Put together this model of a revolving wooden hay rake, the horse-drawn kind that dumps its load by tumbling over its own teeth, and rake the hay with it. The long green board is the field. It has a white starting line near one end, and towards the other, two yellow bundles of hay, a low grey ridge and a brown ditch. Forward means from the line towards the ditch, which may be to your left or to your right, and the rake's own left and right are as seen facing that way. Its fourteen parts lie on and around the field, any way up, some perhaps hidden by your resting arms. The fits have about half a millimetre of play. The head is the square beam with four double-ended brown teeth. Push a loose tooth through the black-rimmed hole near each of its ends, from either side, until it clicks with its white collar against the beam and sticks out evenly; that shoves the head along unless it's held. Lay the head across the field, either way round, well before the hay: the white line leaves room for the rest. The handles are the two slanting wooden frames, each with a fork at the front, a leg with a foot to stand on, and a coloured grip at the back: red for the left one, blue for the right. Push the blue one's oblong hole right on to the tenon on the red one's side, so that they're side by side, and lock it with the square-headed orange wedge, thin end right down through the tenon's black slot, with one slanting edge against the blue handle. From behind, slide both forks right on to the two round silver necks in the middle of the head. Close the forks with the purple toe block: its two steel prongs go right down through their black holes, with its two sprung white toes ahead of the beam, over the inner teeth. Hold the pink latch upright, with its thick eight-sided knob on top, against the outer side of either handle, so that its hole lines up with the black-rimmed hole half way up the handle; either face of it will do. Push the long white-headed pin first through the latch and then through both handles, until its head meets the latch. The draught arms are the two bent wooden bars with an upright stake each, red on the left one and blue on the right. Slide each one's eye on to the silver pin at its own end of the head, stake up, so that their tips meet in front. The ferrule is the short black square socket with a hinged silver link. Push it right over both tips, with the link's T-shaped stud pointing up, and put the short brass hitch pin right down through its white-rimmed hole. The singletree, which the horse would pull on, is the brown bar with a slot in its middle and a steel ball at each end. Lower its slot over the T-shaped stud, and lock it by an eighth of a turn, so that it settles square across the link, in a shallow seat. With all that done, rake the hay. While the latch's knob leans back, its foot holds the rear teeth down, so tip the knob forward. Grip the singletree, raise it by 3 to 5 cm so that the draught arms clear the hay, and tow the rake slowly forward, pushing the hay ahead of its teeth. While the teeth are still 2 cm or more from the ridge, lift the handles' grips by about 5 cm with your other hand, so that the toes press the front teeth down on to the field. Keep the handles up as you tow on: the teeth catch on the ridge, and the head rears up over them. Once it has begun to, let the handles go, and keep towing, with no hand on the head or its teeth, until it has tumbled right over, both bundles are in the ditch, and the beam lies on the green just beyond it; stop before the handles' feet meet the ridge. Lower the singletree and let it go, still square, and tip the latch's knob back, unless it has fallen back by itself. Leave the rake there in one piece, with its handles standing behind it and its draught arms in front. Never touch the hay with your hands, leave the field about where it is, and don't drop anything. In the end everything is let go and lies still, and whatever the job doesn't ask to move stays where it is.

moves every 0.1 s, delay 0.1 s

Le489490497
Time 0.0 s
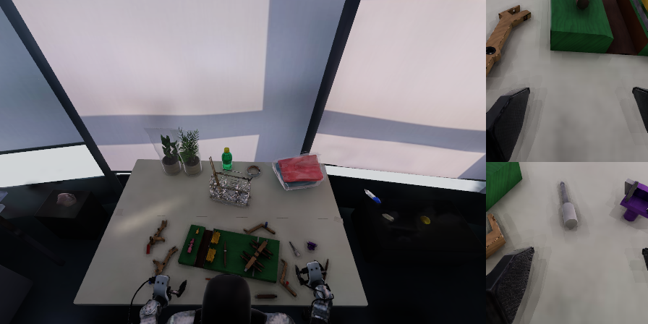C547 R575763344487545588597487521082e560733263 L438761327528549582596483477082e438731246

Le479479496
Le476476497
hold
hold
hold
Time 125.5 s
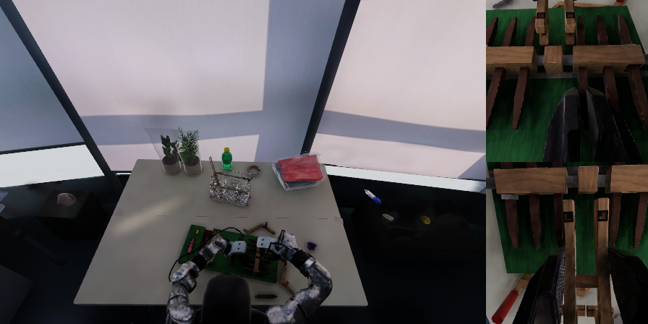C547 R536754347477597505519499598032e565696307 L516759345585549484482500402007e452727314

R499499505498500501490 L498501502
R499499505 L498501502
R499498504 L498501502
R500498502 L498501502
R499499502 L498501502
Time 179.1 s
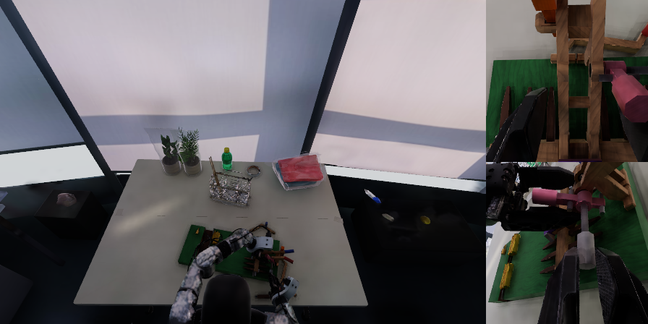C547 R534751329482536592570570486013e569715255 L536753347570570486481500402053e472709322

L500507503
L498505503
L497504503
L497504502501500502460
L497504502501500501460
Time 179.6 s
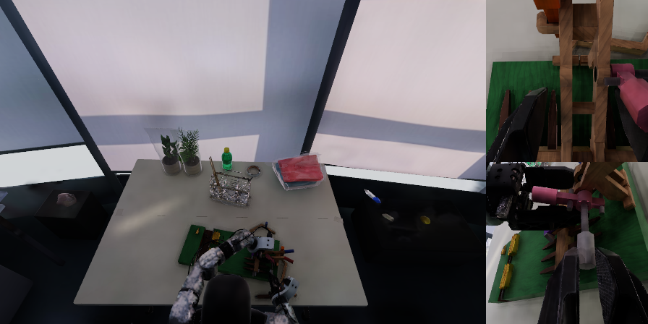C547 R535751329483536592570570486013e569715255 L537755347571570486481500402047e475710321

L496503503501499501460
L496503502500500501469
L497503501500500502469
L497503502500499502469
L498502501
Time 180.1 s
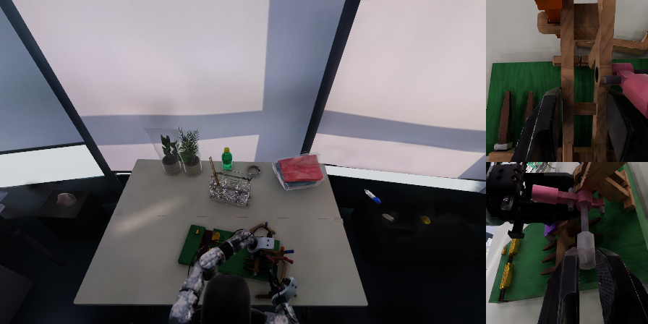C547 R534751329482536592570570486013e569715255 L537755348571569487481501402032e475710321

L498502501
L497502501
L498502501
L498502501
L498502501
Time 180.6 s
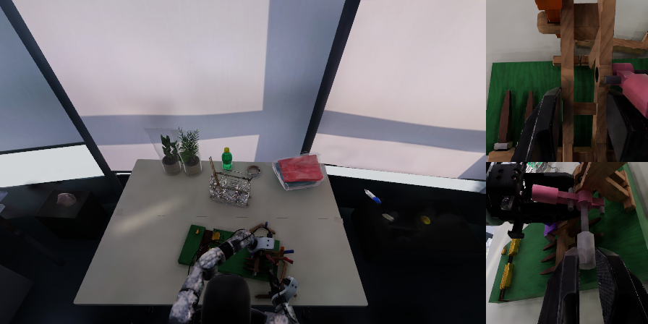C547 R534751329482536592570570486013e569715255 L537755348571570487481501402032e475710321

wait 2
R501500503 L498501501
R501500506 L498501501
R502500506 L498502501
R502501507 L498502501
R502501507501500500490 L498501501
R502501507
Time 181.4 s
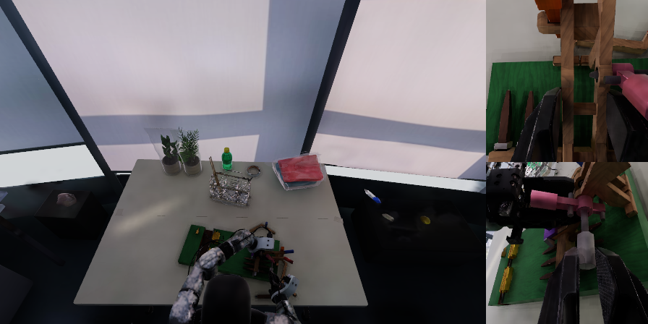C547 R535751331482536592570570486013e570716256 L537755348571570487481501402032e475710321

R502501507 L498502501
R502500508 L498502501
R501500507 L498502501
R502500507 L499501500
R502500507 L498502501
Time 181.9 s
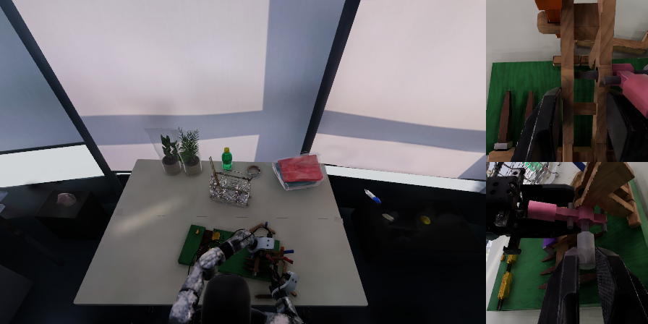C547 R535751334483535592570571486013e570717258 L537755348571570487481501402032e475710321

R502500507 L498502501
R502500507 L498502501
R502500508 L498502500
R502500507 L498502500
R501500505 L498502500
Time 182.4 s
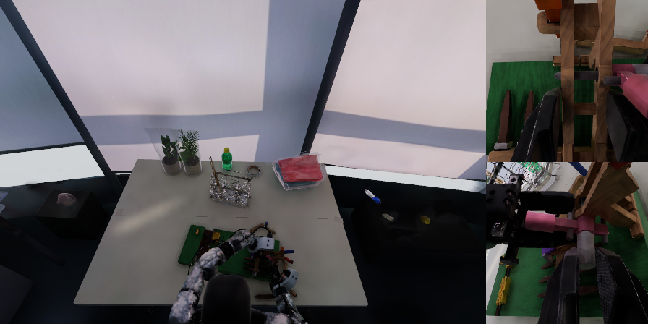C547 R536751337482535592570570487013e570718260 L537755348570570487481501402032e475710321

R502500503 L499502500
R500500500 L499502500
hold
hold
hold
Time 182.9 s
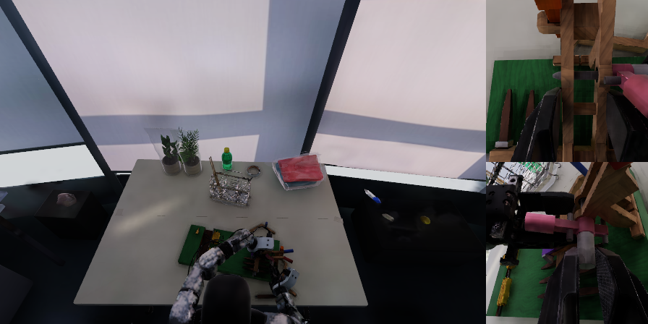C547 R535751338482535592569571487013e570719261 L537755348570570488482501402032e474710321

hold
R501501500500500500514
R500500500500500500514
R500500500500500500511
L500502499
hold
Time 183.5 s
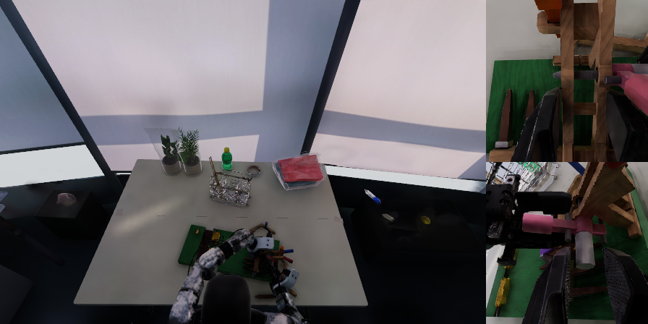C547 R536752337483536592570570486025e570719260 L537755348570570488482501402032e474710321

hold
hold
R501495495 L500500499
R502491489 L500499500500500500490
R504482481500500500507 L500499499500500500514
R504475478501500500507 L500500501500499500514
